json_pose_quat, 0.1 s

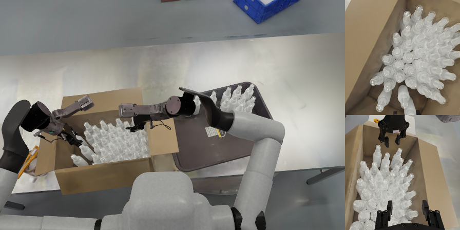R 387 121 319, 18 75 -64, 96 1 28, 55. L 361 341 251, 10 -18 -98, -86 -51 1, 35. Camera -39 -18 1206, 44 -3 -90, -8 -100 -1
{"right": {"position": [0.387, 0.121, 0.319], "rotation": [0.197, -0.594, -0.683, -0.378], "gripper": 0.055}, "left": {"position": [0.361, 0.341, 0.251], "rotation": [0.053, 0.865, -0.491, 0.086], "gripper": 0.035}}

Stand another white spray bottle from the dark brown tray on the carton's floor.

{"right": {"rotation": [0.196, -0.595, -0.682, -0.378], "gripper": 0.056}, "left": {"position": [0.364, 0.339, 0.276], "rotation": [0.055, 0.868, -0.483, 0.103], "gripper": 0.036}}
